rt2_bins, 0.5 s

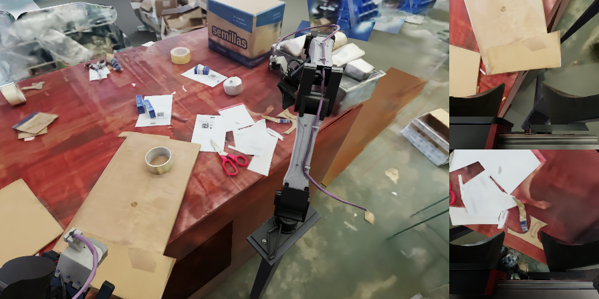R 315 -669 116, 46 30 -84, 50 -86 -3, 86. L 132 158 145, 43 -46 -77, -87 -44 -22, 87. Camera -132 6 697, 51 -42 -75, -63 -77 0

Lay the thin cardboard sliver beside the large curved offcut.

0 127 127 128 128 128 127 0 128 128 128 128 128 128 0
